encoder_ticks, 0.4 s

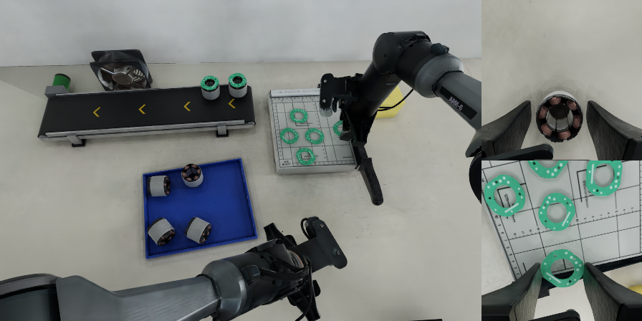R joints 7 124 -98 5 64 -73, 443 -234 49, 5 5 -100, 98 -21 3, 42. L joints -69 117 -67 1 24 0, 159 -100 -4, 12 -31 -94, -93 -37 0, 57. Camera 89 9 589, 46 -2 -89, -4 -100 0
2127,3459,938,2100,2780,1212,42,1259,3380,1291,2055,2325,2048,57

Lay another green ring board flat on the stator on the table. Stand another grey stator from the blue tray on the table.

2185,3335,1147,2091,2695,1356,36,1258,3276,1399,2053,2286,2048,58
